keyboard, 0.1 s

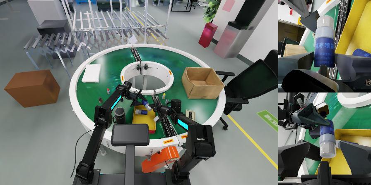R 118 693 537, -75 34 57, 61 70 38, 64. L 66 718 592, 89 43 -12, -45 85 -28, 39. Camera 870, 2 72 70, 100 -3 0

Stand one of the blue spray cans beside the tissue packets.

R> x2 L> x15
